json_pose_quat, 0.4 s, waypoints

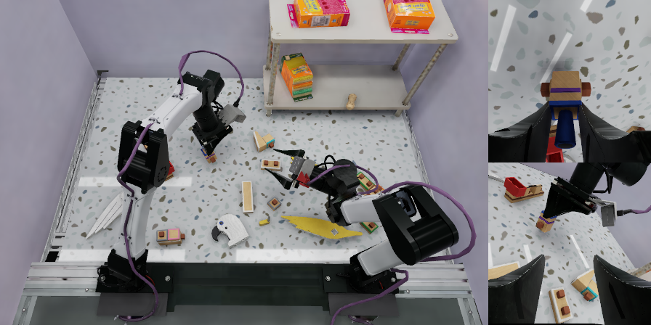R 289 -67 166, 40 91 7, 78 -38 50, 54. L 380 124 74, -8 -22 -97, -84 -50 18, 30. Camera -170 15 961, 49 0 -87, 0 -100 1
{"right": {"position": [0.289, -0.067, 0.166], "rotation": [0.228, -0.453, -0.508, -0.696], "gripper": 0.054}, "left": {"position": [0.380, 0.124, 0.074], "rotation": [0.116, 0.867, -0.484, 0.019], "gripper": 0.030}}

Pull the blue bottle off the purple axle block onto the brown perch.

{"right": {"position": [0.291, -0.067, 0.168], "rotation": [0.228, -0.455, -0.507, -0.696], "gripper": 0.053}, "left": {"position": [0.361, 0.069, 0.109], "rotation": [0.304, 0.848, -0.427, 0.073], "gripper": 0.000}}
